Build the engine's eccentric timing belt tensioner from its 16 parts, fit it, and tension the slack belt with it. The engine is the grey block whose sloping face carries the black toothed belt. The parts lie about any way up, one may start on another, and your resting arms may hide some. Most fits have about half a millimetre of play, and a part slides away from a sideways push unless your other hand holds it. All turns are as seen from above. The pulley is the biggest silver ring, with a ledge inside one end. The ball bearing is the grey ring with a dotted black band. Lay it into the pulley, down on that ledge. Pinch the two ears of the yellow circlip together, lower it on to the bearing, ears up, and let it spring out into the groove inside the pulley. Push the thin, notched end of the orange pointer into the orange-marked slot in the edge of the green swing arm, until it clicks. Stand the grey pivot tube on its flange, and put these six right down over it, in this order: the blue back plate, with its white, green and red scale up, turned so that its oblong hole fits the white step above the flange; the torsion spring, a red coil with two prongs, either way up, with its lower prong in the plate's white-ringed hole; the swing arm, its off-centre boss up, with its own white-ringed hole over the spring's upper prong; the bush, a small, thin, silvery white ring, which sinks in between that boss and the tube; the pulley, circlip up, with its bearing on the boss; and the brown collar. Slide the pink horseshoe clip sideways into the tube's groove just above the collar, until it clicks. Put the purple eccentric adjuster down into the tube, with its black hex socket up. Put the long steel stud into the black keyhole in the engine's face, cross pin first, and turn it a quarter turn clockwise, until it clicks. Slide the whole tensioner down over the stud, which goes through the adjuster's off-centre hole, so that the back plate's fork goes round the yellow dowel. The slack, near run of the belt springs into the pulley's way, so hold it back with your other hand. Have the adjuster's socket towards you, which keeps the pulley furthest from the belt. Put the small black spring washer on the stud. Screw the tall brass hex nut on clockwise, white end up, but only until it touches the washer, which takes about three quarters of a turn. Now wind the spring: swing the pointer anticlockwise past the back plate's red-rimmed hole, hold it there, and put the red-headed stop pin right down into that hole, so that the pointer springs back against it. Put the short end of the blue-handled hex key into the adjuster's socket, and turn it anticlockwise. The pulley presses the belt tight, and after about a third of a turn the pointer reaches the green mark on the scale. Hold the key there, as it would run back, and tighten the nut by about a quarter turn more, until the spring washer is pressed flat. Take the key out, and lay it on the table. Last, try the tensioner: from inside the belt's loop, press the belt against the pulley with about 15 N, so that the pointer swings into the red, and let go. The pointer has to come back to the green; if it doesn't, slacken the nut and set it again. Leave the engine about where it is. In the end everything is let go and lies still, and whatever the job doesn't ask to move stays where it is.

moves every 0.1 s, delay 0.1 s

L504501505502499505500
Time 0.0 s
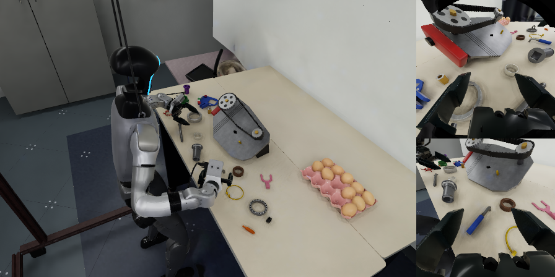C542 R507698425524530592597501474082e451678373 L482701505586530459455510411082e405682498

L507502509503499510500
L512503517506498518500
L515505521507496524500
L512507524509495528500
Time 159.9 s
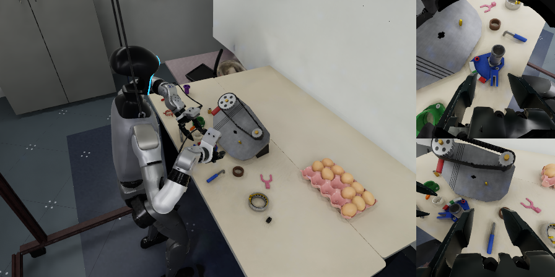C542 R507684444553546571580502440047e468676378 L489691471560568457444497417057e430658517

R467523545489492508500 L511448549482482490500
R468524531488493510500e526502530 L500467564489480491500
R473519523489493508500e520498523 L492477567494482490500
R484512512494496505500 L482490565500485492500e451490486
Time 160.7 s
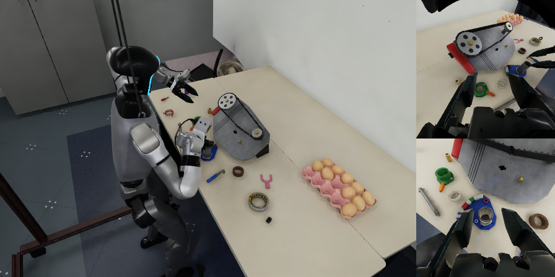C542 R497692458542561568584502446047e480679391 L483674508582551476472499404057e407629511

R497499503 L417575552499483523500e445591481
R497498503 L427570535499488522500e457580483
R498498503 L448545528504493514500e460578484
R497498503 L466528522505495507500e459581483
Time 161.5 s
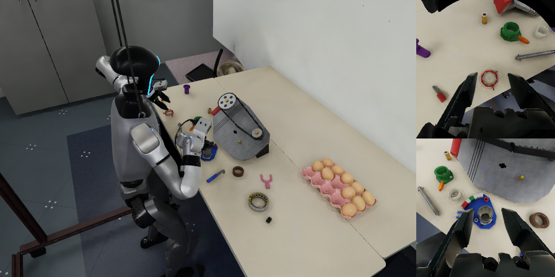C542 R497693457541562567584503446047e480678390 L451701529569572496494501400057e398635508

R498496504 L496502504e460574481
R498496504 L497502504e460574481
R498497503 L497502503e460573481
R498497503 L497501503e460573481
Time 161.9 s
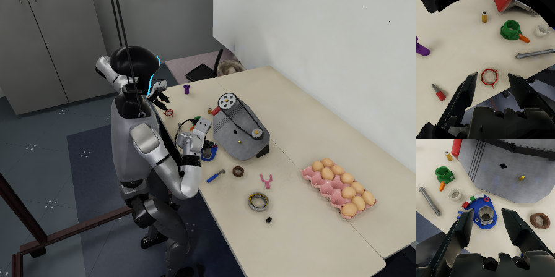C542 R497692458541561568584503446047e480678390 L450702529569572496494500400057e398635507

R498497503 L497501504e460573481
R499497503 L498501504e460574481
R499497503 L500500504e460574481
R499497503 L498501504e460574481
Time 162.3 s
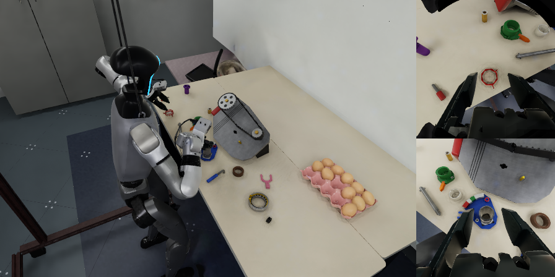C542 R497692458541561568585503447047e480678390 L450702529569572496494501400057e398635507

R499497503 L497502504e460573481
R499497503 L497502504e460573481
R499497503 L497502503e460573481
R499497503 L497502503e460573481
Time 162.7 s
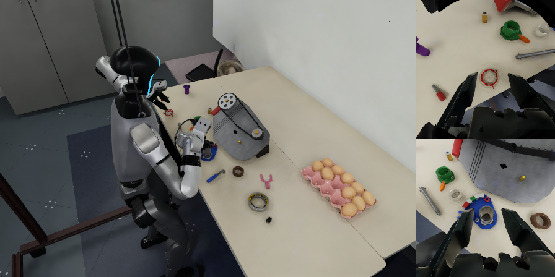C542 R497692458541561568585503447047e480678390 L450702529569572496494500400057e398635508

R499497503 L497501503e460573481
R499497502 L498501504e460573481
R499498502 L498500504e460573481
L499500503e460574481
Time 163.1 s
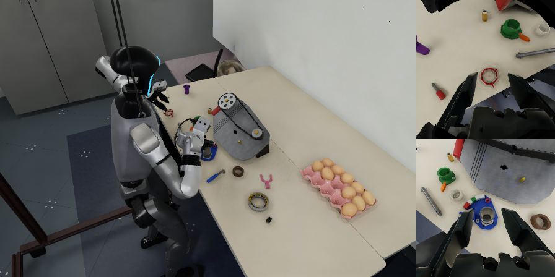C542 R496692458540561568585503447047e480678390 L450702529569573496494500400057e398635507

L498501503e460573481
L499500503e460574481
L499501504e460574481
L499501504e460574481
L498501503e460574481
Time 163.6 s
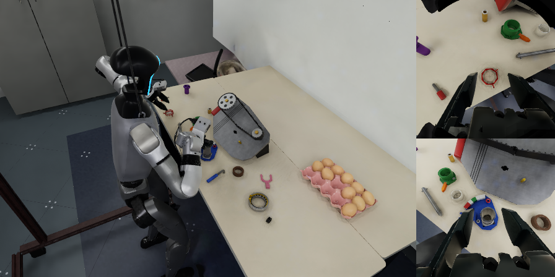C542 R496692458540561569585503448047e481678390 L450702530569572496494501400057e398635507

L496502503e460573481
L497501503e460573481
L499500504e460574481
L499501503e460574481
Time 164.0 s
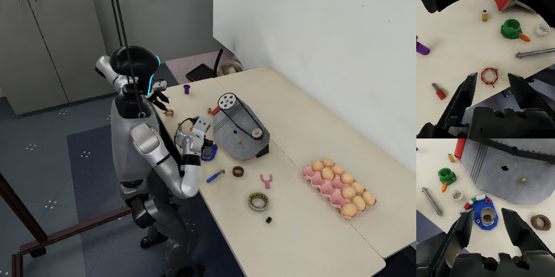C542 R496692458540560569585503448047e481678390 L450702529568573496494500400057e398635507

L499501503e460574481
L498501503e460574481
L498501503e460573481
R501505499 L498504503499504498500
R501511499 L499507503498509495500
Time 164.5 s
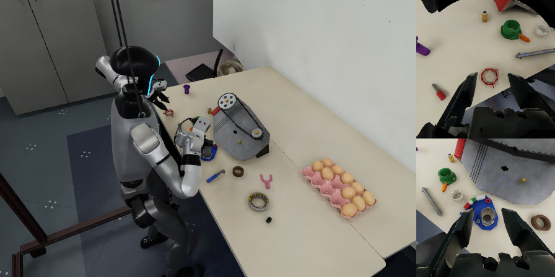C542 R496692458540560569585503448047e480678390 L450702529569572496493500400057e399635509

R501514499 L498511505497513493500
R502512499 L498511507496513490500
R502512499 L503505512498512486500
R500513499 L507500517501511484500
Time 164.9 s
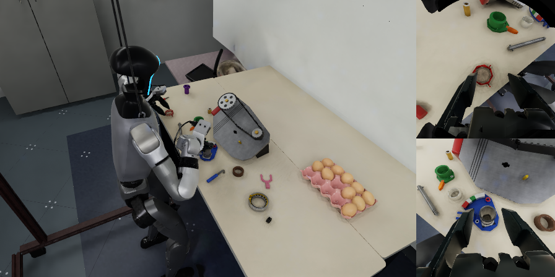C542 R497696459541560569585502448047e477680389 L449709526570565472472490405057e412639517

R500509499 L506502517503507488500
R500505499 L504506515504503492500
R500502499 L503506513504500495500
R499502499 L506505511504500497500
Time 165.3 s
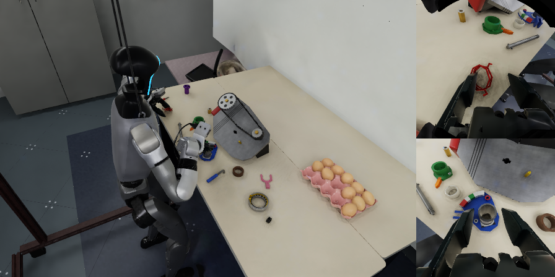C542 R497697458541560569585502448047e476681389 L450711527574558466464492407057e417648519

R499502499 L504501510504499499500
R499502499 L500500509503498500500
R499502499 L496500507502498501500
R499502499 L495501507502498501500
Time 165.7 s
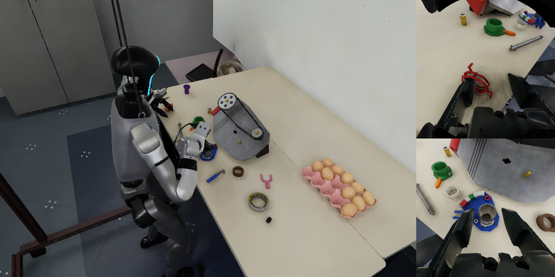C542 R497697458541560569585502448047e476681389 L452712528576555466463494407057e417651519

R499502499 L496500507502499501500
R499502499 L496500508503498502500
R499502499 L497501507503498502500
R499502499 L495501506502499502500
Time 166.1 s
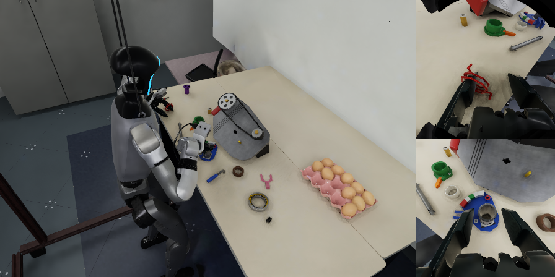C542 R497697458541560569585502448047e476681389 L452712528577555466463494407057e416651519

R499502499 L494502505502499502500
R499502499 L494501506502499502500
L496501507502499502500
L496501506502499502500
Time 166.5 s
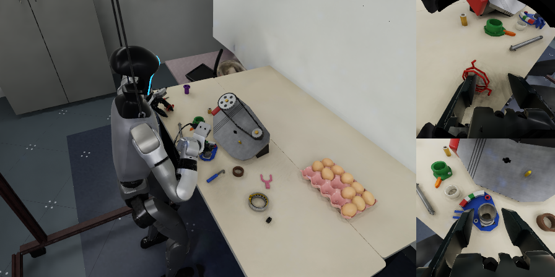C542 R497698458541560569585502448047e476681389 L452712528576555466463494407057e416651519

L496501507502498502500
L496501507502498501500
L496501506502498502500
L496501507502498502500
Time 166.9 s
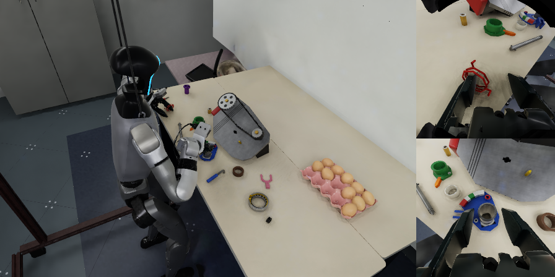C542 R497698458541560569585502447047e476681389 L452712528576555466463494407057e416651519

L495501508502499502500
L492502509502499502500
L494501509503499502500
L497500509503498501500
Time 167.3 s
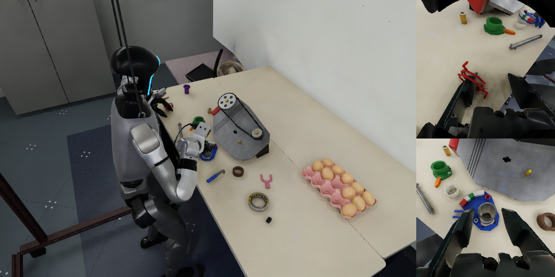C542 R497698458541560569585502447047e476681389 L451712528576556465463493407057e416651518

L497500507502499501500
L495500507502499502500
L495501507502499502500
L496501507503498502500
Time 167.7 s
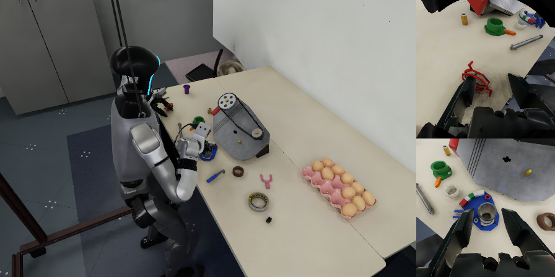C542 R497698458541560569585502447047e476681389 L452712529576555465463493408057e416652518

L496500507503498501500
L495501506502498502500
L494501506502499502500
L494501505502499502500
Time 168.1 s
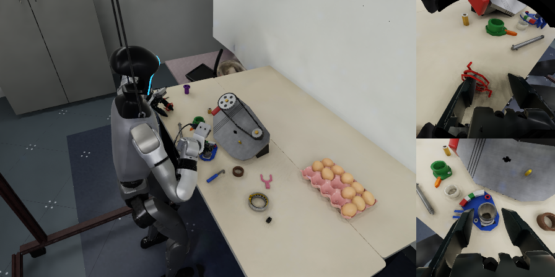C542 R497698458541560569585502447047e476681389 L452712529576555466463494407057e416652518

L495501506502499502500
L495501506502499502500
L495501506502499502500
L495501507502498502500
L495501507503498502500
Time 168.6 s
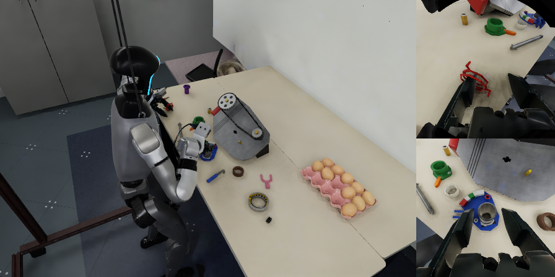C542 R497698458541560569585502447047e476681389 L452712529576555466463494407057e416652518

R500500500500500500460 L496501507503498502460
R500500500500500500460 L495501506502499502460
R500500500500500500467 L495501505502499502460
R500500500500500499469 L494501506502499502477
